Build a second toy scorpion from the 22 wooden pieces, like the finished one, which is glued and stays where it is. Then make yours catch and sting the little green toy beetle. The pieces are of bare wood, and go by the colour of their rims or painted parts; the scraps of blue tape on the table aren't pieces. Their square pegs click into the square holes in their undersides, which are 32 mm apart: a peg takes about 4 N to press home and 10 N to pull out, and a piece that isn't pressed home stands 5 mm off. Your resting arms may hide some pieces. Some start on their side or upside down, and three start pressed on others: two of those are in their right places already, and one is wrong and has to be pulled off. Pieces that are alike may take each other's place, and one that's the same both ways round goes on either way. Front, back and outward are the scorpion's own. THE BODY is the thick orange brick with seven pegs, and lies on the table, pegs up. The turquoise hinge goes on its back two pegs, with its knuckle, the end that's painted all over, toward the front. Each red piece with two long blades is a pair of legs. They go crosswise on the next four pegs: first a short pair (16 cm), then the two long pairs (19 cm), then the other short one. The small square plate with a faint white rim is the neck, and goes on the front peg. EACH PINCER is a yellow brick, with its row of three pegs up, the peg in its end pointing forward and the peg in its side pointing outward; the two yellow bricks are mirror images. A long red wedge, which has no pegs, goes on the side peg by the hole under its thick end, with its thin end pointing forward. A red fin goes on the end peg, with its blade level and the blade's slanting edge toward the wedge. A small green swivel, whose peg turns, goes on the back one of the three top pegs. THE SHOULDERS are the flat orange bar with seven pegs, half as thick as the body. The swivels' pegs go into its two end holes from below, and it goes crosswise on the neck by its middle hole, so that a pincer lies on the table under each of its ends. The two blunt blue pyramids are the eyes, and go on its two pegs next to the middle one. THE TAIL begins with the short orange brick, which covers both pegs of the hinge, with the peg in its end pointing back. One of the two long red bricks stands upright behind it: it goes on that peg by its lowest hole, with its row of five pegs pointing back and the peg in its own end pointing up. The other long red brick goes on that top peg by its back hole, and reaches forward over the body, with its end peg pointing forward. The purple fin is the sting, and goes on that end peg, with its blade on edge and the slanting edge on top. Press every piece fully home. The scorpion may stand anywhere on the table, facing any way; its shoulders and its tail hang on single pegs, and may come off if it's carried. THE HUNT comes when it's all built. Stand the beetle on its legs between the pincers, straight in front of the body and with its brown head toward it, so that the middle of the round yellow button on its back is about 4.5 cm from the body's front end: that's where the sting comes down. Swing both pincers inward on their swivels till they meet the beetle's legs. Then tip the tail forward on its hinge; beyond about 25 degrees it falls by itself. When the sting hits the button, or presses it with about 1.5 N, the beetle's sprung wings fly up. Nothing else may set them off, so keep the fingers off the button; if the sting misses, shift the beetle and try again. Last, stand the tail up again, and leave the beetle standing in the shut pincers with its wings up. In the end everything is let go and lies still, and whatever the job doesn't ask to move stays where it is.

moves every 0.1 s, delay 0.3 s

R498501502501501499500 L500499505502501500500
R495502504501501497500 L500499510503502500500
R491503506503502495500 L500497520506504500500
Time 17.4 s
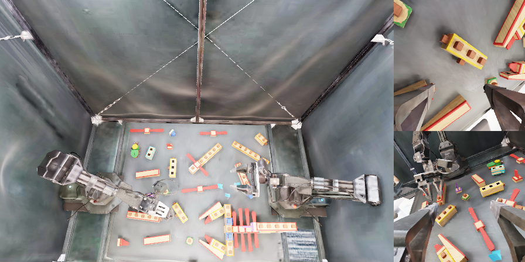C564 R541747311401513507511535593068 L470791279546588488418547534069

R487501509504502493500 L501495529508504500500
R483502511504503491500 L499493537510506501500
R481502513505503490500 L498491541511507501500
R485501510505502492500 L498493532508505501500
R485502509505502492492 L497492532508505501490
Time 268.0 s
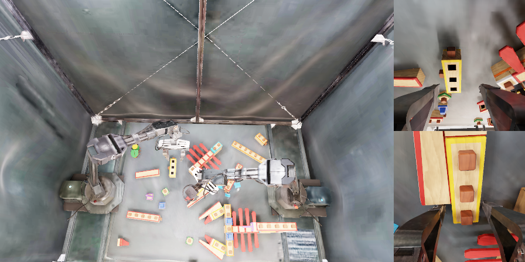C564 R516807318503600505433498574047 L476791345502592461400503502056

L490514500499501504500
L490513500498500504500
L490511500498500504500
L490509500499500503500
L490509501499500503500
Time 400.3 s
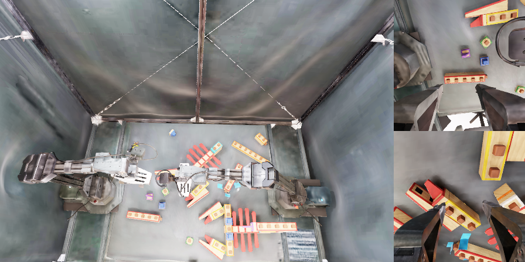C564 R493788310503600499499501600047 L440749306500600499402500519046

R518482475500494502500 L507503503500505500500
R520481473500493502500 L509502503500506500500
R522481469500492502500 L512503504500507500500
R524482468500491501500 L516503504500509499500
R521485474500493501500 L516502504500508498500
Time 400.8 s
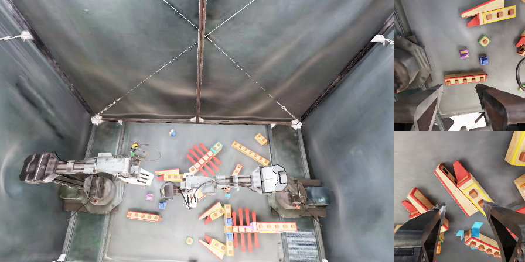C564 R500784299503600499491501600047 L441750306499600499403499526046

R523486476500493501500 L519503506500511498500
R526486476500493502500 L523505507500515499500
R520488482500495502500 L519503506500511498500
R520490482500494501500 L521505506500512498506
R524492482500494501500 L524508508500516498506
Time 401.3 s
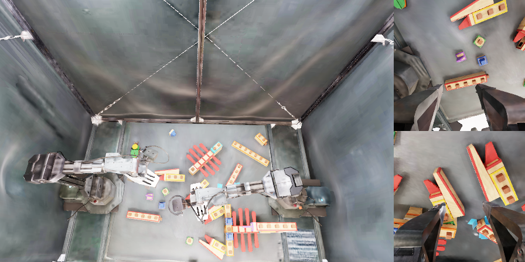C564 R509779287503600499480501598047 L447753308498600499409498541046

R526496483500494501500 L529511511500519498506
R525501482500493501500 L530511511500520498500
R517509488500495501500 L530512512501520497500
R510515494 L529513512501520498500
R504515498 L529514513500520498500
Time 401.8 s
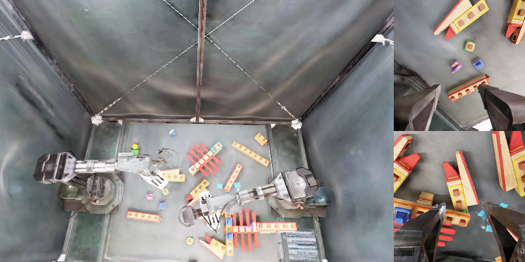C564 R520777278502600500471501596047 L457759311497600499423499564053

R502514499 L529515513500520498500
R501511501 L528515513500520497500
R501509500 L528515514500520497500
R501507500 L527515514500519497500
R501505500 L525514514500517497500
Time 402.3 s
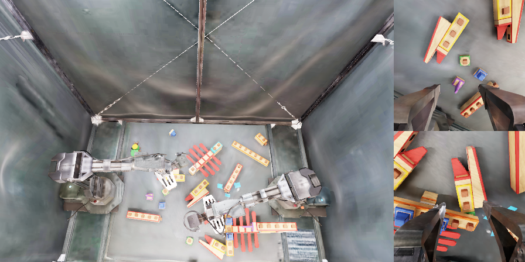C564 R523783276501600499468501595047 L468768315496600499449499586054

R501504500 L524513513500516497500
R501504500 L522513512500515497500
R501504500 L521512511500514497500
R502504501 L519512511500514497500
R501503500 L518514511500512497500
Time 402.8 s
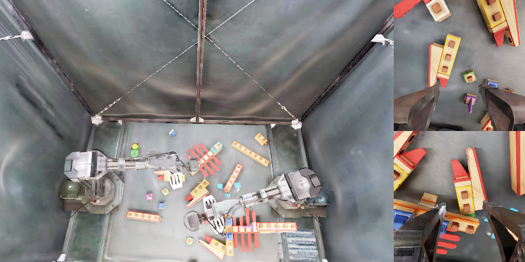C564 R523784276500600499468501595047 L479778320496600499479500598054

R502503500 L517514510500511497500
R501502501 L515514509501509497500
R501502500 L512514507501506497500
L509508505500504497500
L505507503500501497500
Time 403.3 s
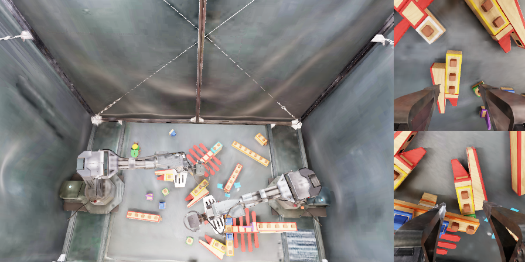C564 R523784276500600499468501595047 L484787324496600499498500600054

L503507502
L502507502
R501502500 L501504501
R501502500 L502501502
L501502502
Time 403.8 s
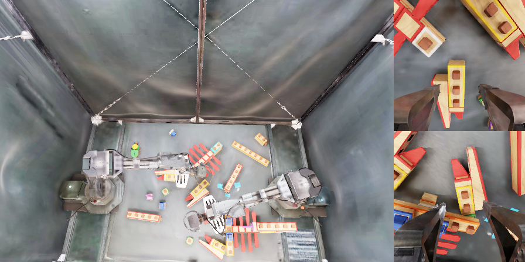C564 R523784276500600499468501595047 L487793325497600500503500600054

L501504501
hold
L501500501
L501500501
L501499502
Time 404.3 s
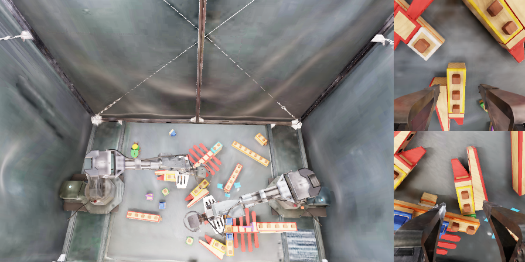C564 R523785276501600500468501595047 L487796325498600500503500600054

L501497501
L501496502
L501496502
L501496502
L501495501
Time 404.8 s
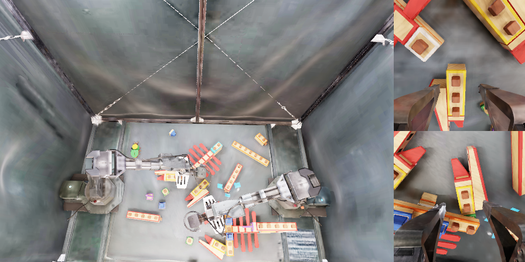C564 R523785276501600500468501595047 L487797325498600500503500600054

L501495502
L501495502
L501495502
L501495501
L501496500
L501496500
L502497499
L501496499
L501497500
L501497500
L501497499
L501497500
L501496499
L501497500
L501497499
L501498499
L501498500
L500498500
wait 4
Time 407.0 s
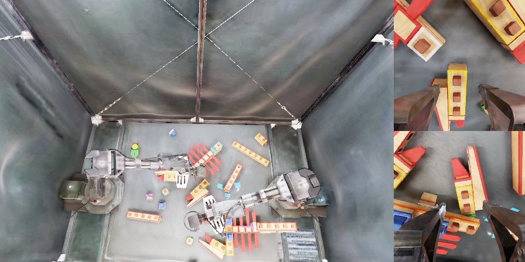C564 R523785276501600500468501595047 L487797325498600500502500600054

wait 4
L500504501
L500508502500501500500
L499515503
L499520503
L498523503
L498523502
L498521501
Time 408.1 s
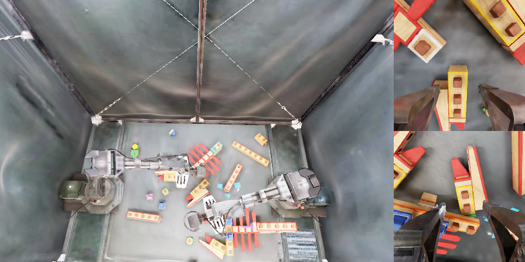C564 R523785276501600500468501595047 L487798326500600500503500600054

L498519501
L498516501
L498514501
L498511502500501502460
L498508501500501502460
